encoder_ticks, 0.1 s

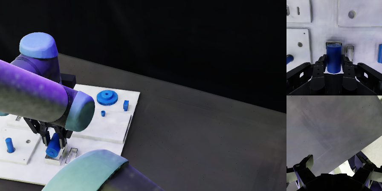R joints -204 -117 116 -89 -90 18, 328 -248 311, -1 1 -100, -67 -75 0, 85. L joints -187 -91 139 -137 -90 -16, 364 339 62, -1 0 -100, 16 -99 0, 30. Camera -317 -148 911, 71 26 -66, 34 -94 0
-269,721,3367,1041,1026,2251,85,-79,1008,3633,485,1024,1862,30

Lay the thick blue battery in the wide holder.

-269,721,3367,1041,1026,2251,85,-79,1012,3636,478,1025,1866,0
